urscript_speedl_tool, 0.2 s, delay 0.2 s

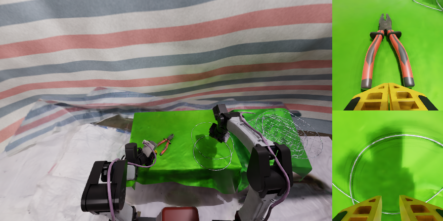R 271 708 449, 6 97 23, 80 10 -59, 18. L -75 768 397, 57 50 65, 75 -1 -66, 0. Camera 790, -1 73 68, 100 1 0

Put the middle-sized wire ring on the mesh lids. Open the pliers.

speedl(in_tool([-0.068, -0.093, 0.041, 0.01, -0.15, -0.47]), a=5) # right
rq_move(206) # right
speedl(in_tool([0.000, 0.000, 0.000, 0.00, 0.00, 0.00]), a=5) # left
rq_move(255) # left
